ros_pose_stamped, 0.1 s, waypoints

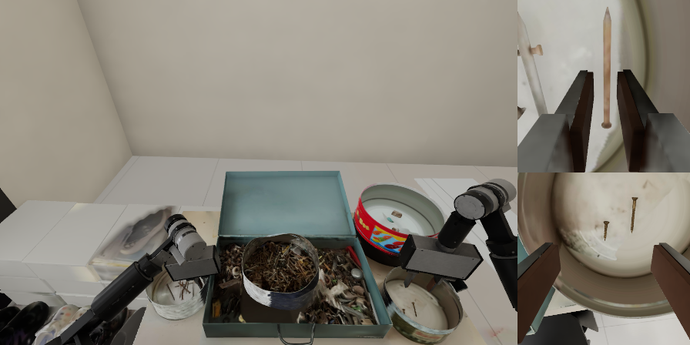R 495 -431 136, -1 0 -100, -23 -97 1, 50. L 561 181 16, 2 -10 -99, 13 -99 10, 12. Base. Camera 130 -2 777, 81 1 -59, 1 -100 0
right_pose: {position: {x: 0.4954, y: -0.4312, z: 0.1356}, orientation: {x: 0.994, y: -0.113, z: -0.004, w: 0.002}}
right_gripper: {position: 0.0497}
left_pose: {position: {x: 0.5611, y: 0.1812, z: 0.0160}, orientation: {x: 0.997, y: 0.064, z: 0.009, w: 0.050}}
left_gripper: {position: 0.0123}
base: {forward: 0.0000, left: 0.0000, turn_left: 0.000}

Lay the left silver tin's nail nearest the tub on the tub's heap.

right_pose: {position: {x: 0.4957, y: -0.4311, z: 0.1356}, orientation: {x: 0.993, y: -0.117, z: 0.001, w: -0.003}}
right_gripper: {position: 0.0503}
left_pose: {position: {x: 0.5615, y: 0.1819, z: 0.0156}, orientation: {x: 0.997, y: 0.063, z: 0.005, w: 0.054}}
left_gripper: {position: 0.0000}
